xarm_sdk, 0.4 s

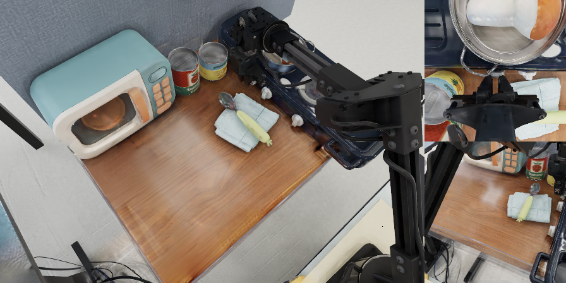R 436 -119 40, 1 -9 -100, -100 -4 0, 14. Camera 154 198 545, 36 -29 -89, -61 -79 1
arm.set_servo_cartesian([436.5, -118.9, 40.1, -179.8, -4.9, -87.7])
arm.set_gripper_position(209)

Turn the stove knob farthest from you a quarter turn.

arm.set_servo_cartesian([434.7, -114.6, 56.1, -179.7, -5.0, -88.1])
